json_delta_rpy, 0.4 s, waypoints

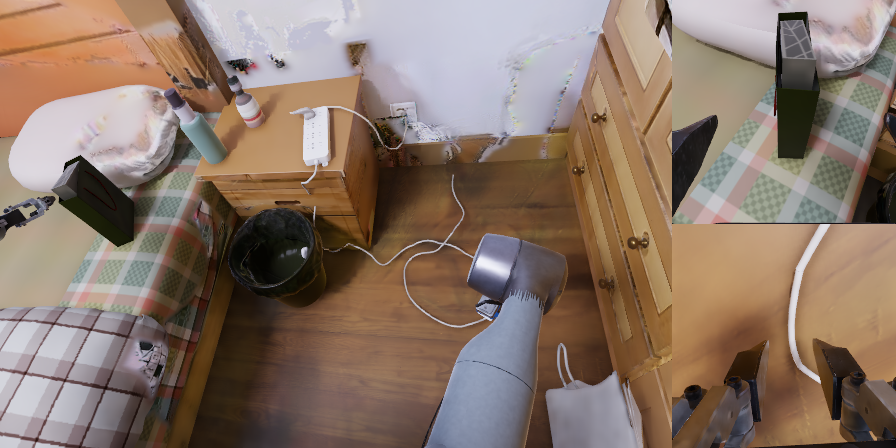R 462 -498 51, 12 -12 -99, 73 69 0, 30. L 645 463 727, 83 17 -53, 20 -98 0, 101. Camera 75 -248 1186, 58 14 -81, -13 -96 -26

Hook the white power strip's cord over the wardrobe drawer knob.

{"right": {"position": {"x": 9.9, "y": 2.4, "z": -40.7}, "rotation": {"roll": -0.1, "pitch": -0.1, "yaw": -0.1}}, "left": {"position": {"x": 0.0, "y": 0.2, "z": -0.1}, "rotation": {"roll": 0.0, "pitch": 0.0, "yaw": -0.1}}}
